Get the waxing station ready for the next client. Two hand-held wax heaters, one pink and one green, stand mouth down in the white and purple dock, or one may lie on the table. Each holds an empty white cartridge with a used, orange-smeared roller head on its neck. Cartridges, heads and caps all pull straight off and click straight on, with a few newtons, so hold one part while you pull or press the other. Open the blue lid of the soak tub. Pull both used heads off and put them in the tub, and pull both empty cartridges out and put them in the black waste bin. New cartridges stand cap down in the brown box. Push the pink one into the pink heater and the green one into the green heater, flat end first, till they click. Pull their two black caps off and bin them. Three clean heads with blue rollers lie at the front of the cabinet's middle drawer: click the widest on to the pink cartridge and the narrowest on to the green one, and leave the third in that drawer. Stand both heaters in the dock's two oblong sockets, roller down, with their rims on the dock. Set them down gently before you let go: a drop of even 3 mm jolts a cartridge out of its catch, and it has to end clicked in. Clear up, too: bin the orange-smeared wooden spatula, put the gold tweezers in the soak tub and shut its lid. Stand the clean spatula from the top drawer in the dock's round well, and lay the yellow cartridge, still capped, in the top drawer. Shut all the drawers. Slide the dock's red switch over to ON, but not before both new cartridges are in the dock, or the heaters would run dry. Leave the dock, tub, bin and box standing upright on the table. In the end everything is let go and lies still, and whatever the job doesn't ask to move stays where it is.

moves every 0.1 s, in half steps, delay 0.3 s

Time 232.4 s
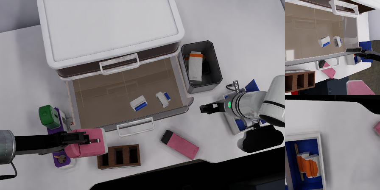C574 R553715301487597521405494468054e611632261 L470658270569571515569429515033e400615209

hold
hold
hold
R491508496498496500500e493504505
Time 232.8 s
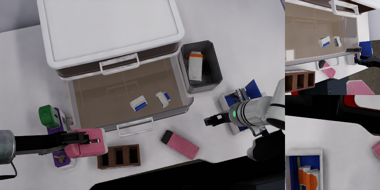C574 R554713295487598515407494463054e612631261 L470658270569571515569429515033e400615209

R463526492496484499500e470512518
R428544484492466498500e438522532
R401558475491454496500e412528540
R391564464493446492500e393526540
R394560459496440491500e387522533
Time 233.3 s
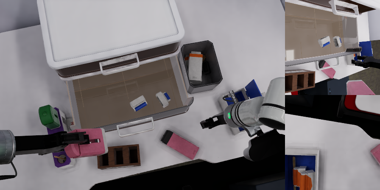C574 R550717294488599512411494455054e608632263 L470658270569571515569429515033e400615209

R412550463498444489500e393514522
R435538470500454490500e412508512
R459524481501470494500e444504504
R481508494502488498500e475502501
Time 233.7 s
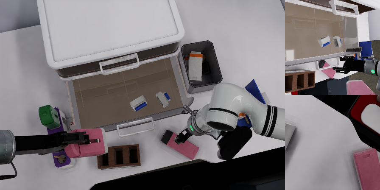C574 R532730286492600503435497424054e589637270 L470658270569571515569429515033e400615209

R496502499
hold
hold
hold
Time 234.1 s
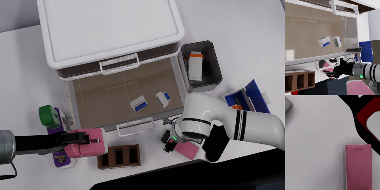C574 R525734283495600502450499414054e579638271 L470658270569571515569429515033e400615209

R498512500
R498524500
R500530500
R500530498
R500530498
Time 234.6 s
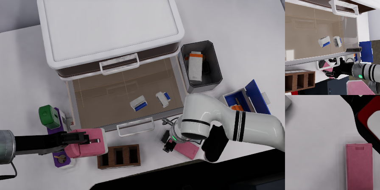C574 R524736283495600502450500414054e578638271 L470658270569571515569429515033e400615209

R500528498
R500518500
R500512500e490494506
R502514500e490494506
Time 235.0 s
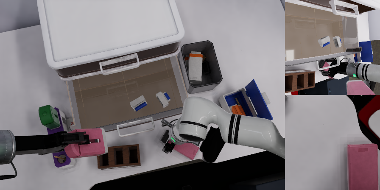C574 R524742283495600502450500414054e576640269 L470658270569571515569429515033e400615209

R501506504500500498460
R501502504500500498460
R498500500500500500460
R500500502500500500460
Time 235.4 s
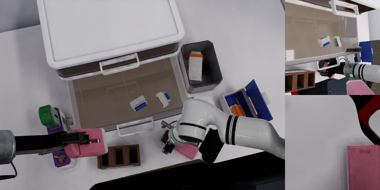C574 R525745283495600502450499414049e575640269 L470658270569571515569429515033e400615209

R500500502500500500460
R500488502
R500476500
R500470502
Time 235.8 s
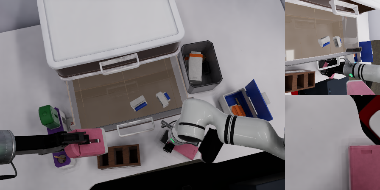C574 R525745283496600502450500414044e575640269 L470658270569571515569429515033e400615209

R502470502
R501468504
R501468504
R501470504
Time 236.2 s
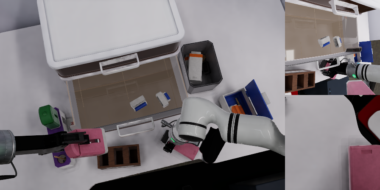C574 R524741283496600502450499414044e576638271 L470658270569571515569429515033e400615209

R502476502
R500488502
R500496502
hold
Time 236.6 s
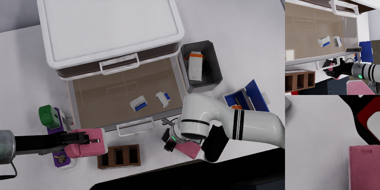C574 R525735283496600502450500414044e578636272 L470658270569571515569429515033e400615209

hold
R498494498498504502490e500500500
R490484490495516503490e500500500
R482472478491528504490e500500500
R474460468484536507490e500502498
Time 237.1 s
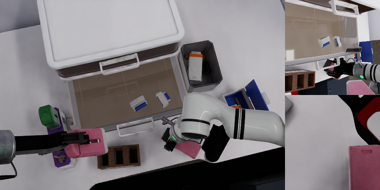C574 R524734283495600502449499414044e578636273 L470658270569571515569429515033e400615209

R469450465482544508490e500502498
R470442461480548506490e500502498
R473436462478546506490e500502498
R475436464478544506490e502502498
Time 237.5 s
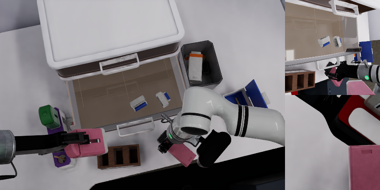C574 R520727279491599495430490429044e578636273 L470658270569571515569429515033e400615209

R480442467481540504490e502502498
R487450475483532502490e502502498
R494460482487524501490e502502498
R496476489494514501490e502500498
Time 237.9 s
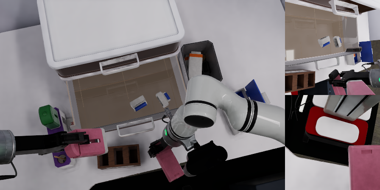C574 R514713271483597485411479460044e578636273 L470658270569571515569429515033e400615209

R499492494e500500500
hold
hold
hold
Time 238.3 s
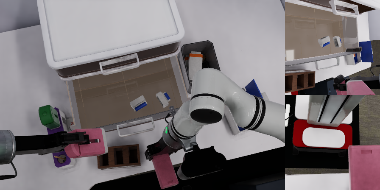C574 R512706268480596481406475475044e579636272 L470658270569571515569429515033e400615209

hold
R500498498498504500490e500500500
R495496497496512501490e503502497
R488494497493522503490e505506495
R480490496489532506490e510508492
R474484496486540507490e513510488
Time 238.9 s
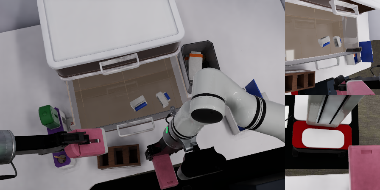C574 R512706268479596480406475478044e579636272 L470658270569571515569429515033e400615209

R472480498484548507490e513510486
R470478498480552508490e516512485
R469476500478556509490e516514483
R471472504474560509490e518514481
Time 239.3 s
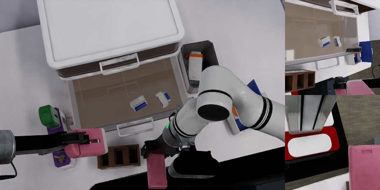C574 R509704268471593479404472506044e581638270 L470658270569571515569429515033e400615209

R472470506472560508490e516514481
R473468511472560508490e516514481
R475468513472558508490e517512479
R478468516471556510490e515512479
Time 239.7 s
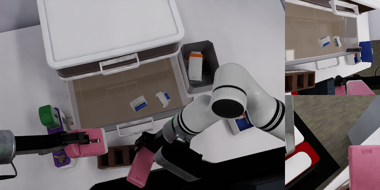C574 R503698268457588479418472551044e584640267 L470658270569571515569429515033e400615209

R482470517471552510490e514512481
R484472515472546508490e512508484
R486476515476538507490e509506488
R491480514480530506490e506506489
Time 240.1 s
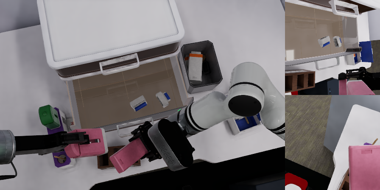C574 R499692271445582482446481582044e587643264 L470658270569571515569429515033e400615209

R494484511487524505490e504506491
R495490505491514502490e504504493
R496494501e500502498
R498498502
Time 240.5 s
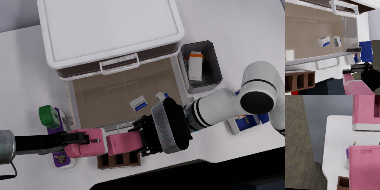C574 R496687275436576486474497597044e590644261 L470658270569571515569429515033e400615209

hold
hold
hold
hold
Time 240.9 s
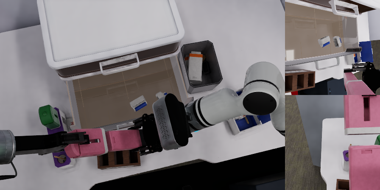C574 R496686275435575486479499598044e590644260 L470658270569571515569429515033e400615210

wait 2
L507508504
L513514505498502498490
L516514503
L511510504
L511510504
L512510503
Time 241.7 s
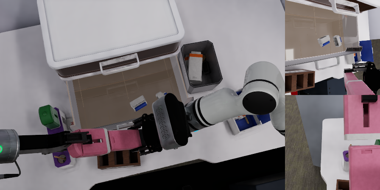C574 R496686275435575486479500598044e590644260 L472659271570570514569429515033e400616210

L518514504
L520518504
L522520505
L522522505
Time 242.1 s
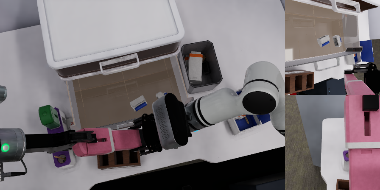C574 R496686275435575486479500598044e590644260 L474662271570570514569429515033e401618211

L516514503
L516514503
L520518504
L522520503
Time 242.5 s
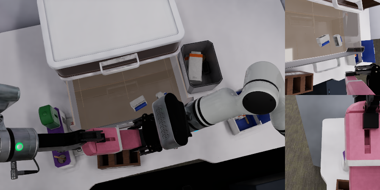C574 R496686275435575486479500598044e590644260 L478665272570570514569429515033e402620213

L522520505
L516516503
L512512503
L512514503500500498490
